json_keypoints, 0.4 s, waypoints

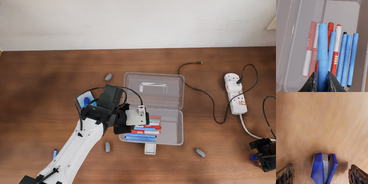R 184 -424 18, -1 2 -100, -96 -29 1, 63. L 303 72 139, 19 -51 -84, -98 -7 -18, 10. Camera 58 47 878, 45 1 -89, 0 -100 -2
{"right": {"points": [185.8, -426.0, 137.7, 223.9, -412.0, 17.4, 144.2, -436.1, 18.1]}, "left": {"points": [280.0, 133.0, 240.4, 288.2, 71.2, 136.7, 318.0, 73.3, 142.3]}}

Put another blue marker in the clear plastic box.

{"right": {"points": [185.7, -426.0, 137.6, 223.8, -411.9, 17.2, 144.0, -436.0, 18.0]}, "left": {"points": [252.5, 115.0, 181.5, 267.7, 51.5, 80.3, 286.8, 50.2, 86.0]}}
